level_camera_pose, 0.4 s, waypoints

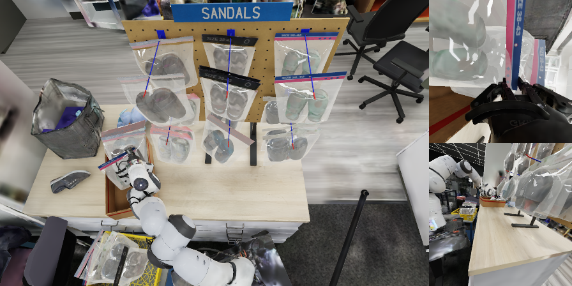R -565 1270 684, -43 47 77, -27 -88 39, 35. Camera 1447, -6 87 49, 100 6 0
R359817421457547577473412539035

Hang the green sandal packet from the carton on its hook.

R358819422457549576472413541000
